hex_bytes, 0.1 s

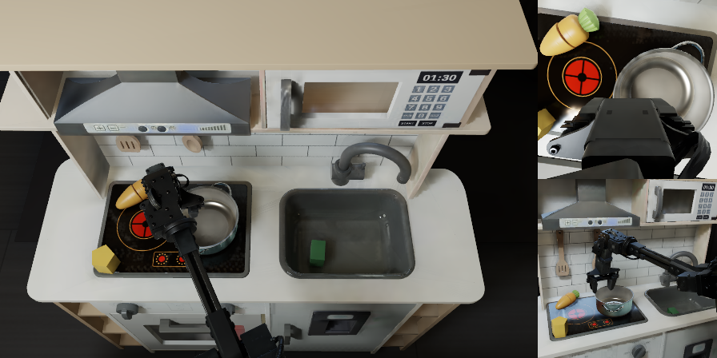R -163 748 359, -4 98 18, 99 2 13, 42. Camera 842, -1 87 49, 100 1 0

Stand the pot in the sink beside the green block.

8057D88038058007F02D4
